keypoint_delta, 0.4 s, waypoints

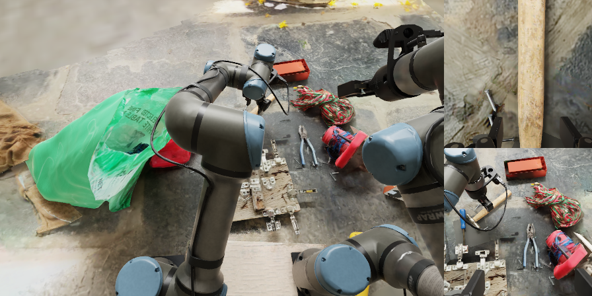R 337 508 424, -4 87 48, 100 0 7, 88. L 146 952 716, 0 100 0, 72 0 -69, 60. Camera 1012, 0 88 47, 100 0 0

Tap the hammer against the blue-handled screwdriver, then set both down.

L505525504503501498497501504
